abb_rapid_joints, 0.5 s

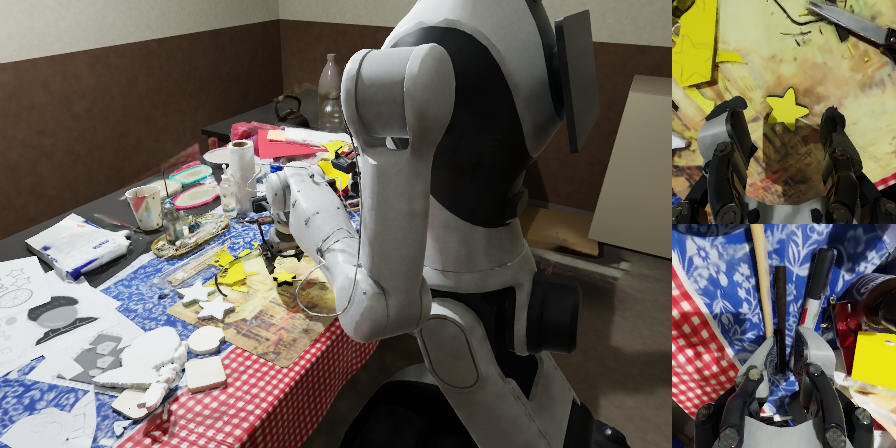R joints -66 -27 57 -100 -41 -46 63, 359 -323 48, 9 24 -97, 95 -32 1, 16. L joints 90 -76 -62 -118 80 -1 -77, 326 95 55, 37 -24 -90, -54 -84 0, 62. Camera -258 823 659, 46 -75 -48, -85 -52 0
T_ROB_R: MoveAbsJ [-65.5,-27.2,56.7,-99.5,-40.6,-45.7,62.7], vmax, fine, tool0;
T_ROB_R: g_MoveTo 15.9;
T_ROB_L: MoveAbsJ [89.5,-76.1,-62.2,-117.8,79.6,-1.3,-77.2], vmax, fine, tool0;
T_ROB_L: g_MoveTo 61.9;

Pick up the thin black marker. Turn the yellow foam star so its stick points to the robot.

T_ROB_R: MoveAbsJ [-65.0,-27.4,52.0,-95.1,-46.7,-46.0,54.5], vmax, fine, tool0;
T_ROB_R: g_MoveTo 15.0;
T_ROB_L: MoveAbsJ [89.9,-74.8,-60.5,-112.5,79.7,-0.7,-71.0], vmax, fine, tool0;
T_ROB_L: g_MoveTo 61.7;
